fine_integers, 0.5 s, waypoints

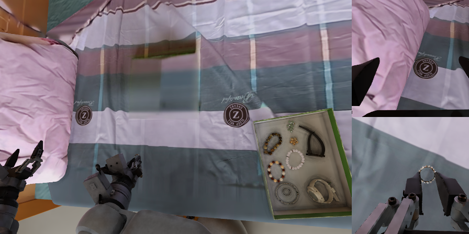R 388 133 55, 42 20 -89, 42 -91 -1, 21. L 423 420 220, 82 27 -50, 32 -95 0, 97. Camera 457 -201 703, 12 29 -95, 4 -96 -28
38837,13258,5482,-28786,-6385,-7075,2052,42330,42008,21984,-25633,-4196,-14713,9742

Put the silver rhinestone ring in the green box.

38042,-6169,7775,-29519,-5473,-6266,708,42328,42002,21985,-25633,-4191,-14706,9835
